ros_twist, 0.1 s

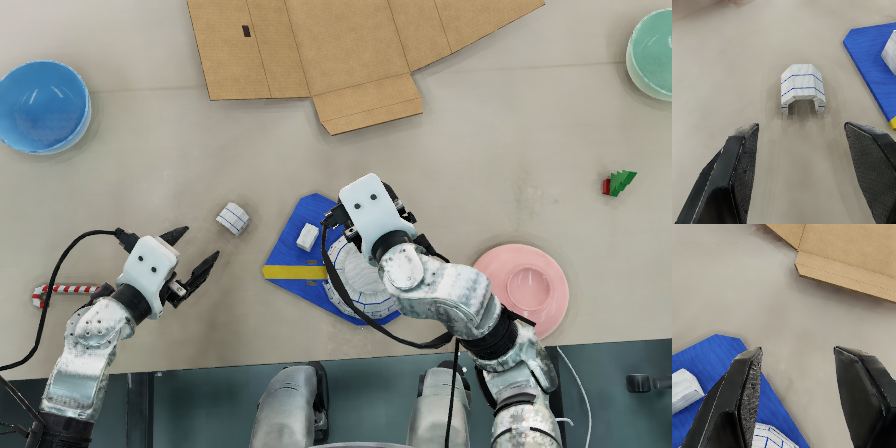R 347 -27 78, 78 29 -56, 43 -89 13, 40. L 296 181 52, 68 -57 -46, -65 -76 -1, 49. Camera 140 12 826, 22 -1 -98, -5 -100 0

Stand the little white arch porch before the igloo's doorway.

right_twist: {linear: {x: 0.004, y: -0.254, z: 0.009}, angular: {x: -0.02, y: -0.34, z: -0.53}}
right_gripper: {position: 0.039}
left_twist: {linear: {x: 0.000, y: 0.000, z: 0.000}, angular: {x: 0.00, y: 0.00, z: 0.00}}
left_gripper: {position: 0.050}
